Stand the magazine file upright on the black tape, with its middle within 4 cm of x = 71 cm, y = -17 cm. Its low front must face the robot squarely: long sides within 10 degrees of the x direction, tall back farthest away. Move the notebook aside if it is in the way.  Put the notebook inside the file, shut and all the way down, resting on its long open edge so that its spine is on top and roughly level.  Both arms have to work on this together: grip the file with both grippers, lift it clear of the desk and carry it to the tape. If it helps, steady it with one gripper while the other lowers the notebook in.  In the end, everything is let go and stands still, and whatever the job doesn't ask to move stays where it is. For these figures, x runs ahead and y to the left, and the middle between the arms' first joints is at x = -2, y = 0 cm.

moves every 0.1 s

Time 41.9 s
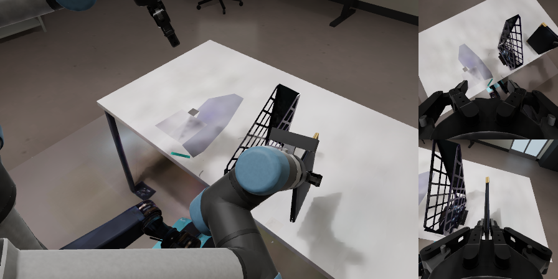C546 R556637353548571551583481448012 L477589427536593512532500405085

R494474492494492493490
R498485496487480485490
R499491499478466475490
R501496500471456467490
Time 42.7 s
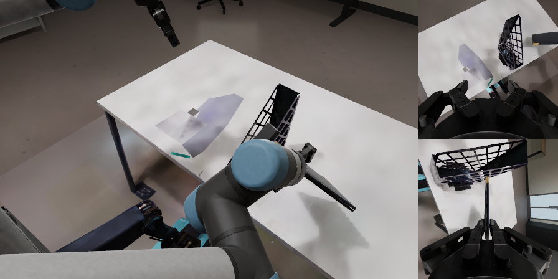C546 R555633352548571551555430545012 L477589427536593512532500405085

R500497500470456468490
R501496500471457467490
R501496500471456467490
R500497500471456468490
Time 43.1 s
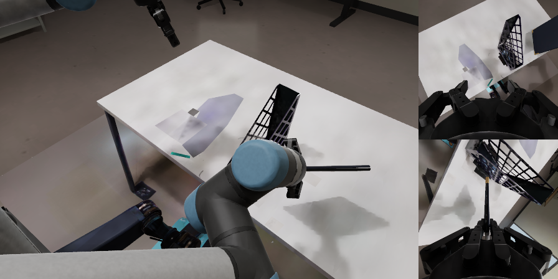C546 R555633352548571551491446583012 L477588427536593512532500405085

R500497500470456468490
R492491502480471478490
R484484505490485488490
R469475509497495495490
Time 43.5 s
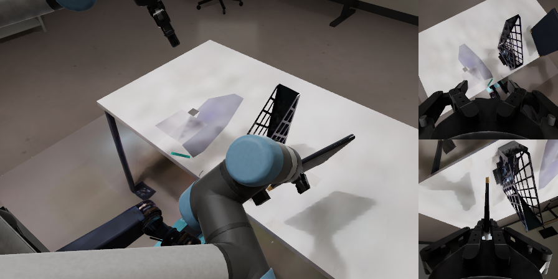C546 R552630353548571551452472583012 L477588427536593512532500405085

R461470511496493494490
R455466512495492494490
R455466511495491494490
R455466511494492494490
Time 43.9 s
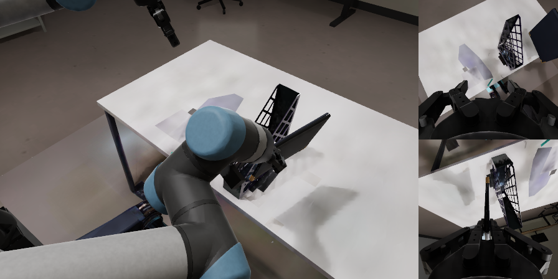C546 R536619357548571551443481580012 L477588427536593512532500405085

R455465511495492493490
R455466512494492493490
R454465512495491493490
R454465512494491493490
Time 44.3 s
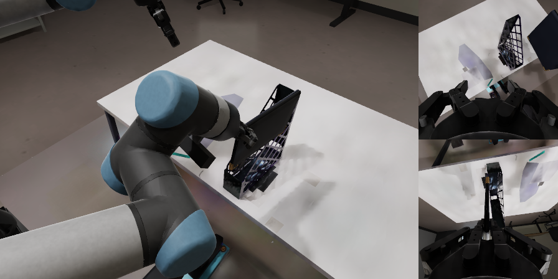C546 R520608361548571551434491574012 L477588427536593512532500405085

R455464511495492493490
R463470509496493494490
R471476507497495496490
R485486504499497497490
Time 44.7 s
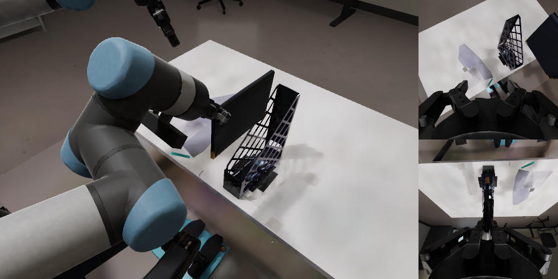C546 R508600364548571551428499569012 L477588427536593512532500405085

R494492502
R500496500
R500496500
R500497500
R500497500
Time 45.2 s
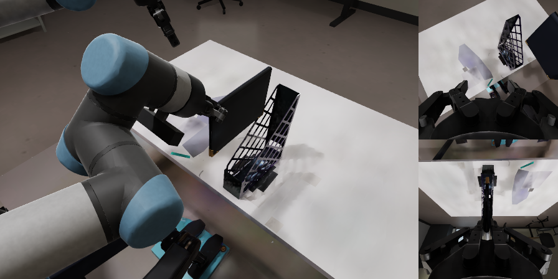C546 R507598365549571551427500569012 L477588427536593512532500405085

R500497500
R500498500
hold
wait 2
R504504503
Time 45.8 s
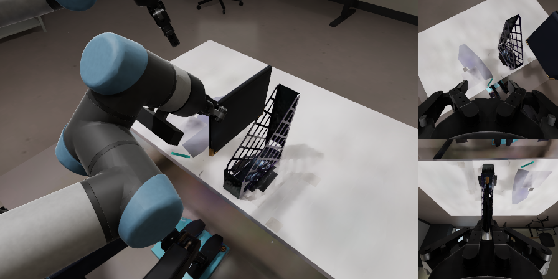C546 R507598365549570552427500569012 L477588427536593512532500405085

R514518513
R527537526
R537558536
R539571540
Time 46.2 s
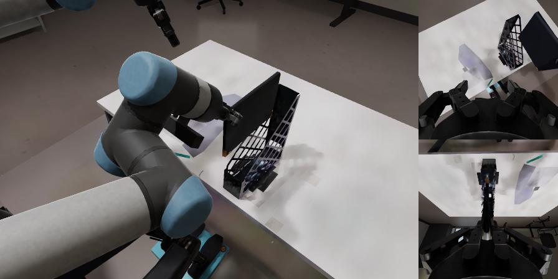C546 R517611374549570552427500569012 L477588427536593512532500405085

R535579539
R527578533
R519568525
R511547515
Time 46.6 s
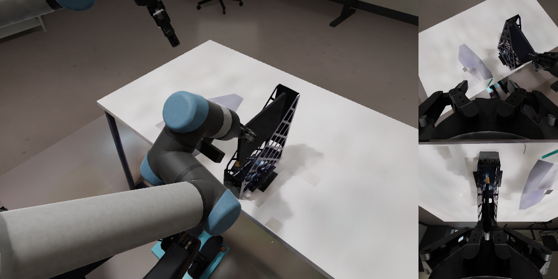C546 R527636385549570552427500568012 L477588427536593512532500405085

R504524507
R500509501
R498504500
R499504500
R499504500
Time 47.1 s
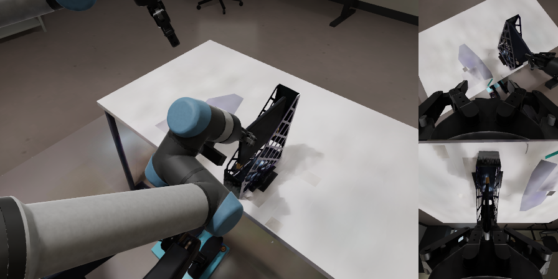C546 R527639387549570552427500568012 L477588427536593512532500405085

R499504499
R499502499
hold
hold
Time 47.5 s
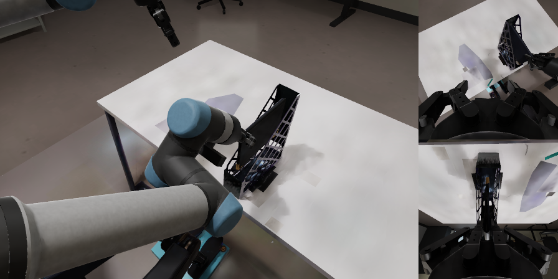C546 R527640386549570552427500569012 L477588427536593512532500405085

hold
R500506500
R500512500
R500517500
R500517500
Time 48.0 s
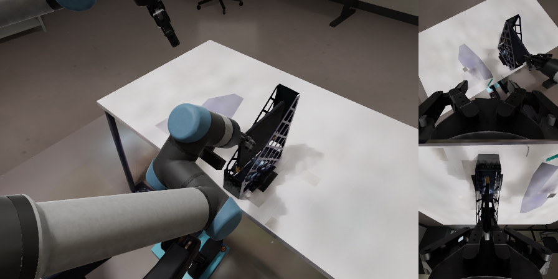C546 R527644386549570552427500569012 L477588427536593512532500405085

R500517500
R500517501
R500518501
R500518500
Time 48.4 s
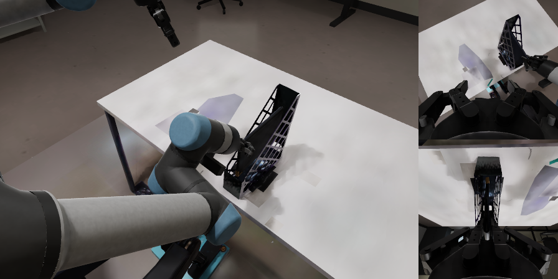C546 R527650387549570552427500569012 L477588427536593512532500405085

R500513500
R500513500
R500514500
R500518500
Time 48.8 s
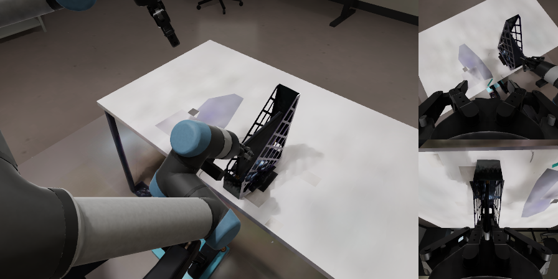C546 R527655387549570552427500569012 L477588427536593512532500405085

R500518500
R500518500
R500517500
R500517500
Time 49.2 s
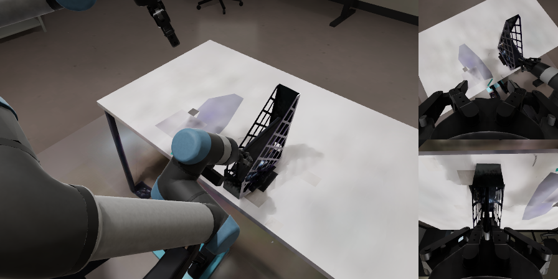C546 R527661387549570552427500569012 L477588427536593512532500405085

R500518500
R500513500
R500511500
R500510500
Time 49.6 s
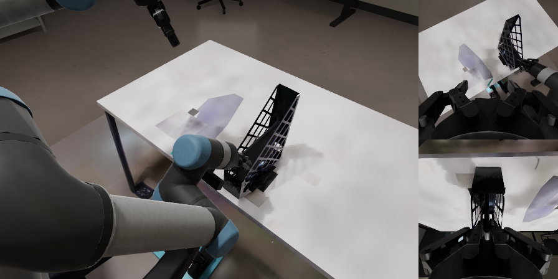C546 R527665387549570552427500569012 L477588427536593512532500405085

R500511500
R500509500
R500505500500500501515
R500503500500500501515
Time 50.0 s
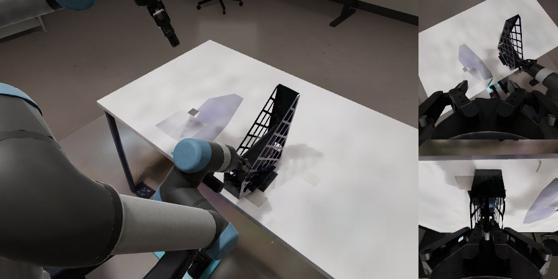C546 R527668387548571552427500569017 L477588427536593512532500405085

R500501500500500500515
R500500500500500500506
hold
hold
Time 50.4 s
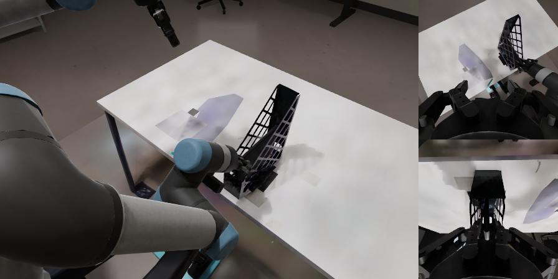C546 R527668387548571552427499569027 L477588427536593512532500405085

hold
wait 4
R498494497
R494490493
R488482487
